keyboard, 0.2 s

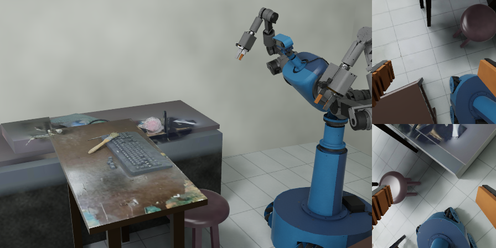R 316 475 2468, -45 89 -8, 41 29 87, 68. L 517 468 1510, -46 89 -4, -18 -5 98, 68. Base. Camera 784, 0 34 94, 100 0 0

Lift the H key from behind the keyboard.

B 10 0 -0.9
